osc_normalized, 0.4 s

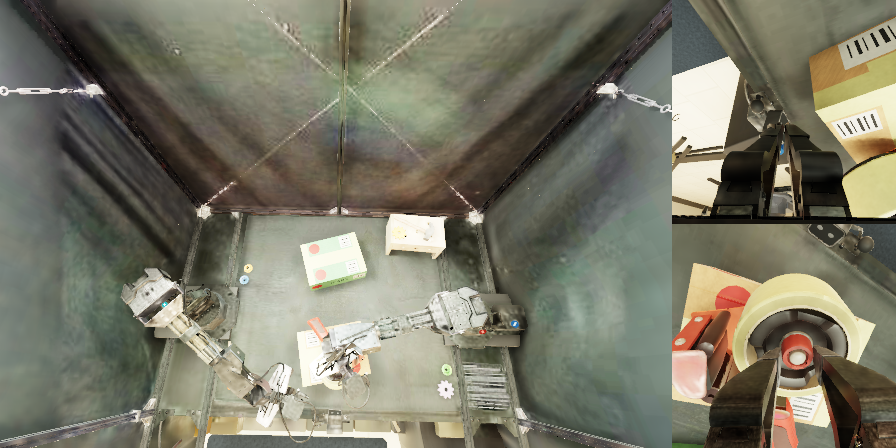R -172 2 177, -28 -3 -96, -52 84 13, 23. L -255 128 122, -18 -47 -87, 94 -35 0, 0. Camera -175 8 1137, 44 0 -90, 2 -100 1

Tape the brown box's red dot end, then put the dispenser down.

[-0.005, -0.023, 0.140, 0.355, 0.231, -0.068, 1.00, 0.000, 0.000, 0.000, 0.000, 0.000, 0.000, 1.00]
